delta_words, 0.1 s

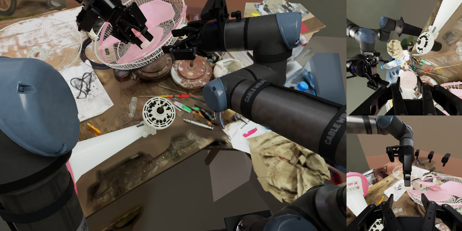R 16 406 488, -85 42 32, 35 0 94, 73. L -56 435 518, 76 58 -29, -55 81 20, 45. Camera 746, 6 86 51, 100 -7 0

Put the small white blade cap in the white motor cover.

R right 0 close 1 L right 3 up 4 near 3 tipright 1 close 40
